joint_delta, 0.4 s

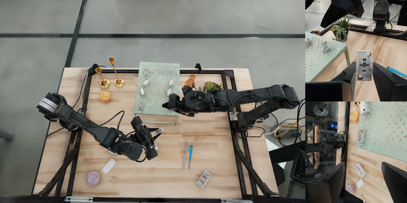R joints 5 79 67 -24 16 88, 15 -50 259, 22 80 -57, 8 -59 -80, 47. L joints -27 101 70 -6 -50 -24, -89 -3 217, 45 -81 -37, -89 -45 -9, 20. Camera -310 10 1022, 42 1 -91, 1 -100 -1

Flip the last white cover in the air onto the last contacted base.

R527448358719489521501 L500480412719445608480
